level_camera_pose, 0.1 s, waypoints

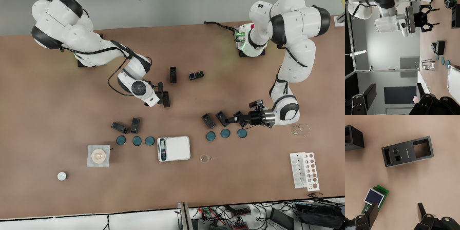R -133 1444 282, 5 99 11, -6 11 -99, 70. L 291 1237 107, -100 0 -9, 0 100 -1, 68. Camera 1525, 0 99 11, 100 0 0
R467861320505599511494511401070 L573809277400500491500600499068

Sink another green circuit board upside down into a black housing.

R461857332502600502464502407070 L573809277400501491501600499068
